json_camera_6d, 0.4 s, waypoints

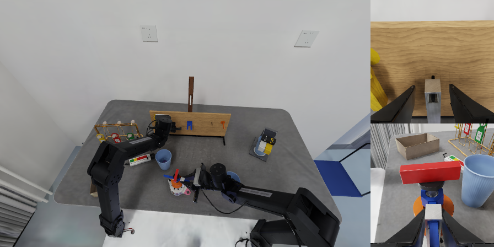R -9 260 730, -90 7 43, 26 -72 65, 16. L -105 -2 929, 3 -37 93, 100 3 -2, 38. Camera 845, 1 -67 -75
{"right": {"position": [-0.009, 0.260, 0.730], "rotation": [-0.356, -0.693, -0.627, 0.259, -0.718, 0.647], "gripper": 0.016}, "left": {"position": [-0.105, -0.002, 0.929], "rotation": [0.025, -0.929, -0.370, 0.999, 0.033, -0.015], "gripper": 0.038}}

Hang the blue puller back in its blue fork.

{"right": {"position": [-0.009, 0.260, 0.730], "rotation": [-0.359, -0.695, -0.623, 0.259, -0.716, 0.648], "gripper": 0.000}, "left": {"position": [-0.105, 0.017, 0.892], "rotation": [0.025, -0.929, -0.369, 0.999, 0.034, -0.016], "gripper": 0.038}}
